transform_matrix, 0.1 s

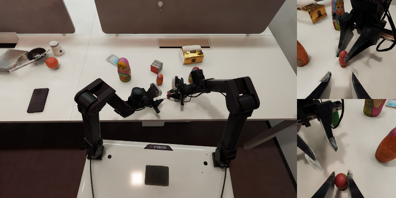R 341 -55 47, 3 86 -51, 100 -4 -2, 17. L 310 -6 54, 52 -77 -36, -83 -56 1, 34. Camera -187 45 866, 51 2 -86, 6 -100 1
right matrix: 0.036 0.999 0.030 0.341 0.512 -0.044 0.858 -0.055 0.858 -0.016 -0.513 0.047; gripper: 0.017
left matrix: 0.207 -0.830 0.518 0.310 -0.297 -0.558 -0.775 -0.006 0.932 0.007 -0.362 0.054; gripper: 0.034

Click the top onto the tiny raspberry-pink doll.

right matrix: 0.041 0.999 0.037 0.343 0.539 -0.053 0.841 -0.056 0.841 -0.014 -0.541 0.047; gripper: 0.003
left matrix: 0.207 -0.830 0.518 0.310 -0.298 -0.558 -0.774 -0.006 0.932 0.006 -0.363 0.055; gripper: 0.035
